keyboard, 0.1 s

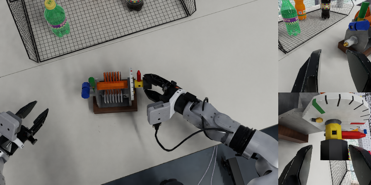R 22 810 291, -75 33 57, -3 -88 47, 49. L -250 792 220, 53 20 82, 84 0 -54, 33. Camera 917, 0 95 31, 100 0 0

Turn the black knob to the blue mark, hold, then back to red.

R> d6 r3 s5 L> x1
